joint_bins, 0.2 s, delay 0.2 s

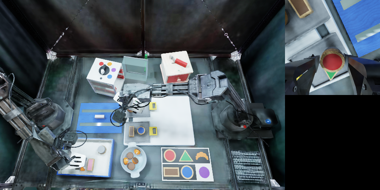R joints -5 39 -25 -1 73 -66, 48 60 60, 0 2 -100, 46 89 2, 37. L joints -50 -4 40 1 53 -140, -224 302 65, 1 1 -100, 3 100 1, 37. Camera -255 -14 878, 42 1 -91, 1 -100 -1

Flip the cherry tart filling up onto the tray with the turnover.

127 128 127 127 129 128 209 128 135 131 128 118 128 150
